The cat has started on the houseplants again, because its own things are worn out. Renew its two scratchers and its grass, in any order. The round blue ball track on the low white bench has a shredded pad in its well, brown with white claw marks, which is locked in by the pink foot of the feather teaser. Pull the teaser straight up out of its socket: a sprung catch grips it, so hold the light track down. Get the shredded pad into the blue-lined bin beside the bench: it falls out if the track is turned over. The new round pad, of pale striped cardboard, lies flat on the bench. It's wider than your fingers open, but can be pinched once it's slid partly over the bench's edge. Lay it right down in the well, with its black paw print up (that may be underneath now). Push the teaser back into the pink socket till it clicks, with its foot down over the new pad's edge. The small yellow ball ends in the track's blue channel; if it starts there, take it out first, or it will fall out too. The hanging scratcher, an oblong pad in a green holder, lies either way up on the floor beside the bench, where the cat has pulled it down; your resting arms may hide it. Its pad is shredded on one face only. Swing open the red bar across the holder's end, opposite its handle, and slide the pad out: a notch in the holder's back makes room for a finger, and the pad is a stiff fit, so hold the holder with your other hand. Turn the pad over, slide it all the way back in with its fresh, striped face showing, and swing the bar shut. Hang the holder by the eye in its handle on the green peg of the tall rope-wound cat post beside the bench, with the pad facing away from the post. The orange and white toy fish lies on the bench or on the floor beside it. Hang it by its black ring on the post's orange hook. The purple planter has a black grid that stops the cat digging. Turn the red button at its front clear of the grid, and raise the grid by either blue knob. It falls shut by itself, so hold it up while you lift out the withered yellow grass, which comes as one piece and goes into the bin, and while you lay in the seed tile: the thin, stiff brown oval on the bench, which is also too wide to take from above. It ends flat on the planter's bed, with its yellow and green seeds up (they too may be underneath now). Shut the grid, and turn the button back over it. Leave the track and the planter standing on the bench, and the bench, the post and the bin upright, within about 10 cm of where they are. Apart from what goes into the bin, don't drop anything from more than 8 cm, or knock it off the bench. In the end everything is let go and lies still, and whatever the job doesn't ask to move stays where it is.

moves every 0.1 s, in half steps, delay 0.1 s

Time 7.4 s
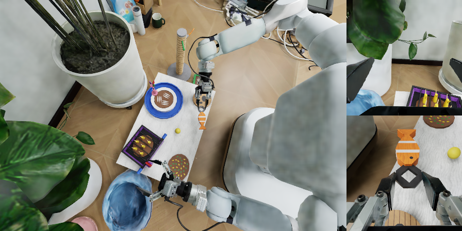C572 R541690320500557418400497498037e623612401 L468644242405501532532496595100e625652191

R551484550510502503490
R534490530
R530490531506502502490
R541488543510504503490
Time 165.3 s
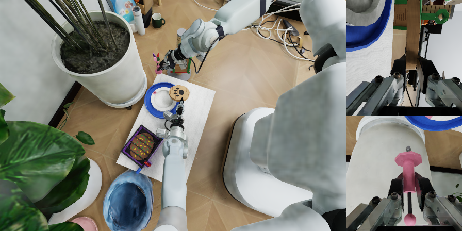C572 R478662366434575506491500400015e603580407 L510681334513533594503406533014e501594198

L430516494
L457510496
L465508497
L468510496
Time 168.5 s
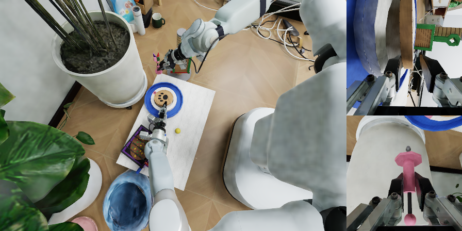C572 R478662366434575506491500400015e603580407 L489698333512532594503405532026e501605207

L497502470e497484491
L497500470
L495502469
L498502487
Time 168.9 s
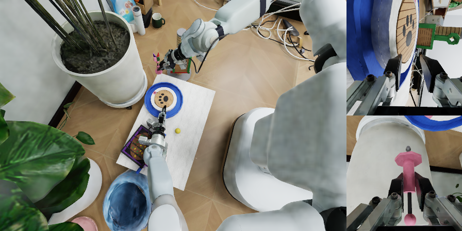C572 R478662366434575506491500400015e603580407 L488698327512532594503405532026e501603205

L501502504
L502500513
L501500515
L499500515
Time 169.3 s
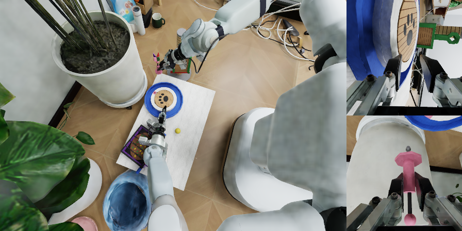C572 R478662366434575506491500400015e603580407 L489698328512532594503405532026e501603205

L499502515
L498474499
L495446482
L491430476
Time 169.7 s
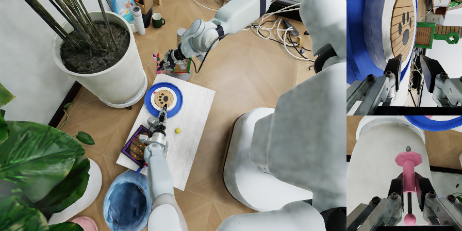C572 R478662366434575506491500400015e603580407 L489695329512533594503406533026e501601205

L497432476
L502462486
L502488494
L505502497
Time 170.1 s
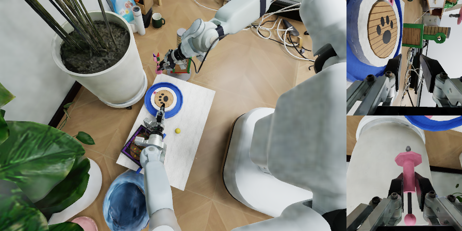C572 R478662366434575506491500400015e603580407 L488684325512532594503405532026e501594198

L501504496
L499504497
L499504497
L499502497
hold
L499504497
L499504497
L499502497
hold
L501502498
R489524488504502501490 L506500489490506511526
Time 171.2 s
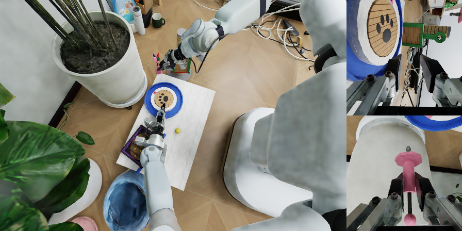C572 R478662366434575506491500400015e602580406 L488684325512532594503405532026e501593198

R478546476506502502490 L512498483482514524526
R481562467503504499490 L513490481481516527518
R481560473503506499490 L517492480479516527506
R483554474501506498490 L520492477477518526500
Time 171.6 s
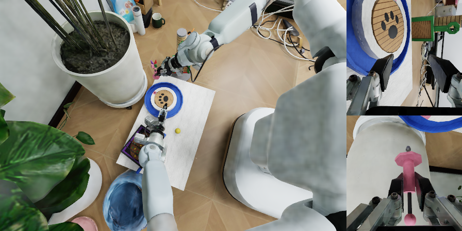C572 R473670361433573509489502401015e594583405 L490684322514546588522412542051e501585197

R486552479499508497490 L520490477479518527500e504454489
R489546484499510497490 L518492476479518527500e505456491
R492542485499508497490 L520492477477518524500
R494534487498506499490e481532487 L523492476477518524500
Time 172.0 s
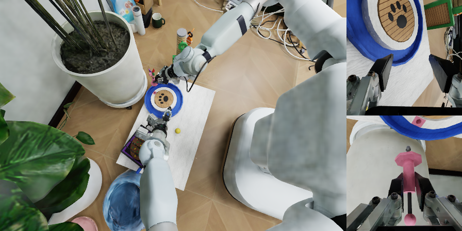C572 R471678357434574512484502401015e586588402 L494684317515561578541424551051e501576195

R496532492498508499490e487532489 L526496473477518524500
R497530491498508499490 L527500469477518526500
R495528488498508499490 L527500469477518526500
R495528490498508499490 L530504466475518524500
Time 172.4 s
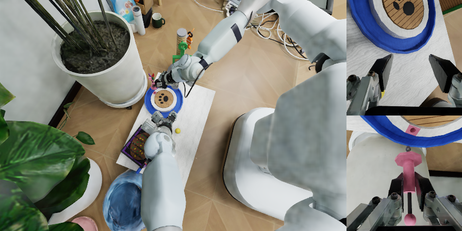C572 R469685355435574515478501402015e582594399 L498684311510577563563446556051e502565198

R495528490498508499490 L531506462475518524500
R499518496 L531510457477518526500
R500508500 L531512456477518526500
L530520453477518524500
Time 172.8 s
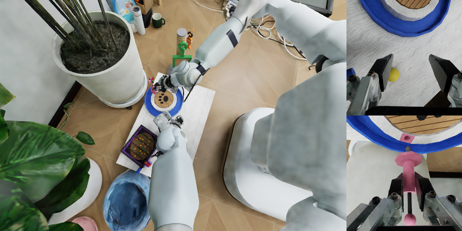C572 R469689353436575517475500403015e579597397 L503686303501588548578469554051e503557202

L527522456481516521500
L520518464487510515500e499496510
L513516473492508512500e499504504
L510518476492506510500
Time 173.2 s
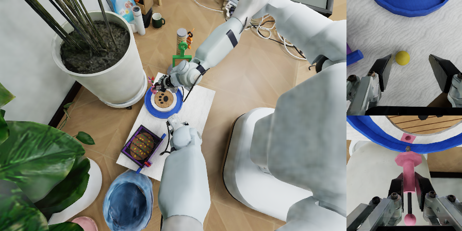C572 R469689353436575517474500403015e579597397 L507689296494592538586486549051e503553206

L512518477493504508500
L508514482494504506500
L506514481494504504500
L503512484496504505500
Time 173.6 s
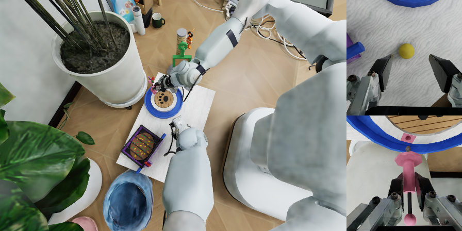C572 R469689353436575517474500403015e579597397 L508692292488593534589494546051e502554208

L505512485496502505500
L505510485496502505500
L504510487
L503506490
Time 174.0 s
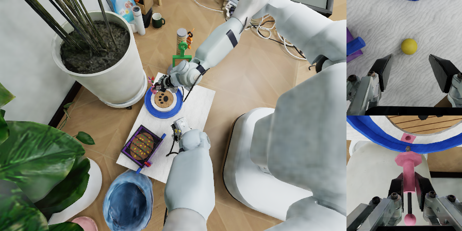C572 R469689353436575517474500403015e579597397 L509694289486594532590498544051e502554209

L502502494
L499502496
L499502497
L499500497
L499500496
L497500497
L499500497
L499500497
L497500497
L497500497
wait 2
R503510499499496502490
R503518497501494503490
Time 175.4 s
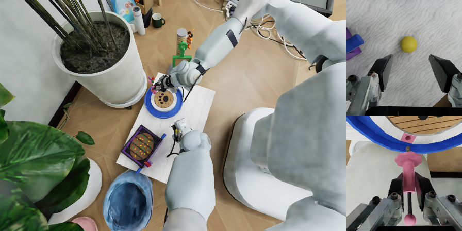C572 R468689353435574517475500403015e579597397 L509695289486594532590498544051e502554209

R508522501
R504518499
R501514498499498502490
R499514497
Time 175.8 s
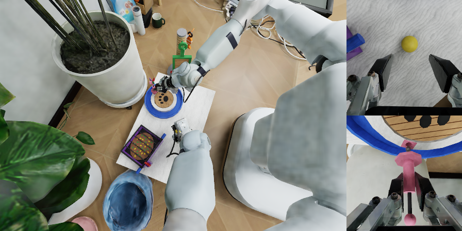C572 R469693353434574516476500403015e579598397 L509695288486594532590499544051e502554209

R502516501
R498514499
R498514499
R499508497
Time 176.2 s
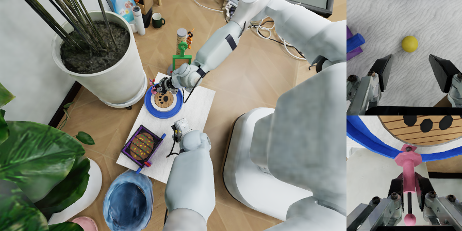C572 R469695353434573515477499403015e579599397 L509695288486594532590499544051e502554209

hold
hold
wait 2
R500508500
R500514500
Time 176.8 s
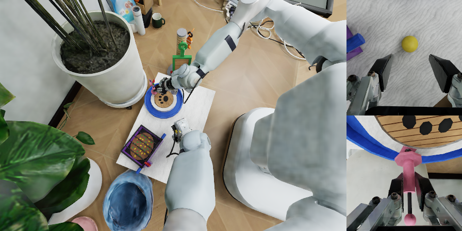C572 R468696353434573515477500403015e579600396 L509695288486594532590499544051e502554209

R503516499
R503516499
R500518500
R503518499
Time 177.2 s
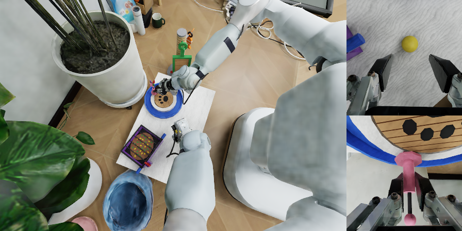C572 R468698353434573516477500403015e578601396 L509695288486594532590499544051e502554209

R503512499
R503508499
R504508499
R504508499
